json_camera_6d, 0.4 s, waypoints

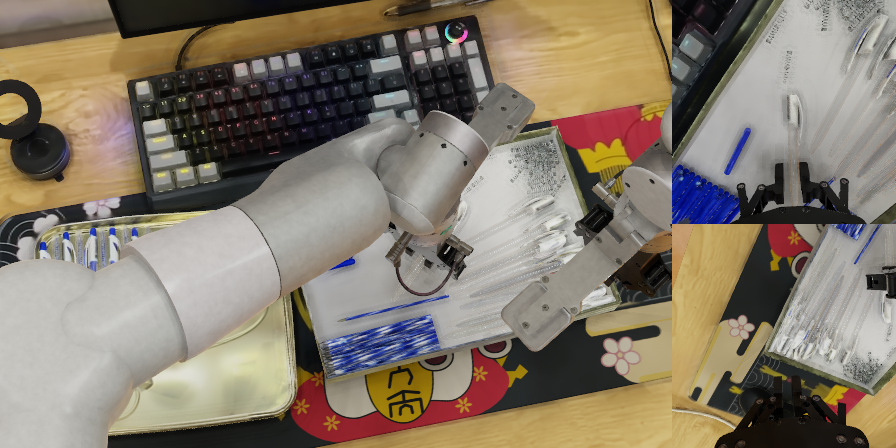R 247 40 984, 0 33 94, -68 -69 24, 8. L 89 27 1105, 6 26 97, 82 54 -19, 15. Camera 1075, 0 -33 -94
{"right": {"position": [0.247, 0.040, 0.984], "rotation": [-0.733, 0.643, -0.222, -0.680, -0.692, 0.241], "gripper": 0.008}, "left": {"position": [0.089, 0.027, 1.105], "rotation": [0.573, -0.800, 0.179, 0.818, 0.543, -0.191], "gripper": 0.015}}

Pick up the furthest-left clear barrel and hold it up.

{"right": {"position": [0.247, 0.040, 0.984], "rotation": [-0.732, 0.644, -0.222, -0.681, -0.692, 0.241], "gripper": 0.008}, "left": {"position": [0.090, 0.034, 1.119], "rotation": [0.575, -0.799, 0.178, 0.816, 0.545, -0.192], "gripper": 0.016}}
